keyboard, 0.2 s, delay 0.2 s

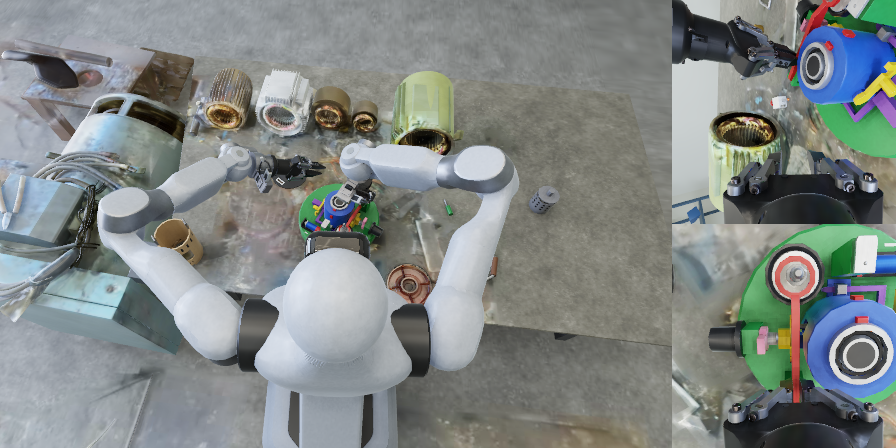R 97 1171 686, 8 99 14, -86 0 51, 8. L -36 1095 770, 81 51 28, -48 86 -16, 29. Camera 1291, 1 89 46, 100 -1 0

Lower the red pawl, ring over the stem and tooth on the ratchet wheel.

R> x8
